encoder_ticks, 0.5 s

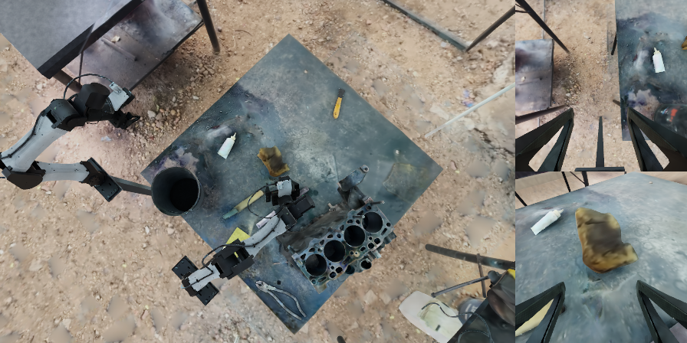R joints -10 136 103 -32 -49 -54, 540 -280 60, 41 69 -59, 84 -54 -5, 98. L joints -3 76 83 -64 -1 -2, 324 299 263, 53 0 -85, -1 -100 0, 74. Camera 377 -316 1249, 11 11 -99, 70 -72 0
1930,3593,3217,1688,1491,1428,98,2019,2918,2988,1318,2035,2027,74

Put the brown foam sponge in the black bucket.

1916,3741,3481,1469,1430,1253,98,2019,2918,2988,1318,2035,2027,73
